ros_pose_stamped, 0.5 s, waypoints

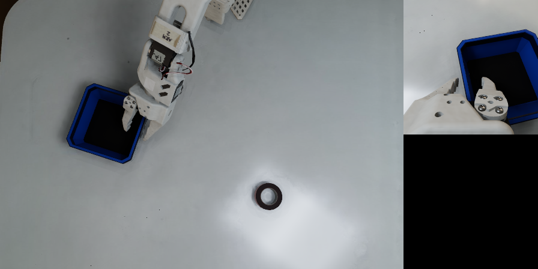R 230 -166 36, 54 -38 -75, -56 -83 2, 29. Camera 333 -53 568, -16 -1 -99, 7 100 -2
pose: {position: {x: 0.2300, y: -0.1661, z: 0.0361}, orientation: {x: 0.896, y: -0.270, z: 0.334, w: 0.110}}
gripper: {position: 0.0288}

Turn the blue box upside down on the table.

pose: {position: {x: 0.2294, y: -0.1675, z: 0.0343}, orientation: {x: 0.896, y: -0.270, z: 0.334, w: 0.110}}
gripper: {position: 0.0000}
